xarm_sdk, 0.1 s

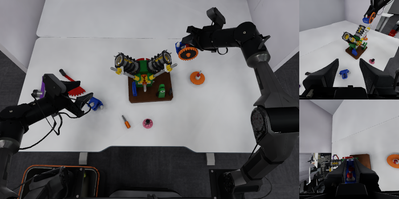R 483 -141 261, 42 64 -64, 3 -72 -69, 20. L 288 225 236, 65 -59 -49, -67 -74 0, 59. Camera -1 3 849, 39 -1 -92, 1 -100 2
right.set_servo_cartesian([483.4, -140.7, 260.7, -132.8, -18.8, -16.8])
right.set_gripper_position(170)
left.set_servo_cartesian([288.2, 224.6, 236.2, 179.8, -60.9, -41.8])
left.set_gripper_position(506)

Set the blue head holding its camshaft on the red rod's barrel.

right.set_servo_cartesian([480.4, -126.9, 264.4, -131.6, -19.1, -15.5])
right.set_gripper_position(0)
left.set_servo_cartesian([288.1, 224.7, 236.2, 180.0, -60.9, -42.0])
left.set_gripper_position(511)
